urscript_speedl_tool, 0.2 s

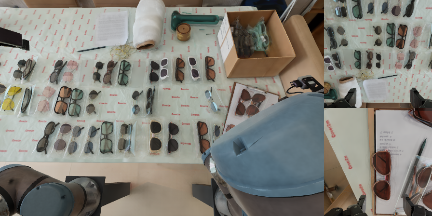R 507 635 264, 9 96 25, -94 0 35, 64. L -378 309 302, 4 86 51, -100 2 5, 88. Camera 754, -1 92 40, 100 2 0

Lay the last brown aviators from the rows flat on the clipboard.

halt
